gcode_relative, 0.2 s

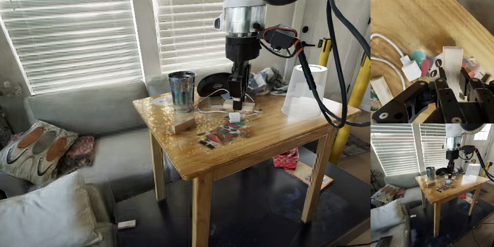R 462 192 90, 1 -2 -100, -44 90 -2, 23. Camera 147 599 310, 71 -52 -48, -62 -78 -7

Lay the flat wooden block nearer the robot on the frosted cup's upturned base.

G91 G1 X-4.6 Y-24.5 Z14.7 A0.2 B-0.1 C0.0 S0.0
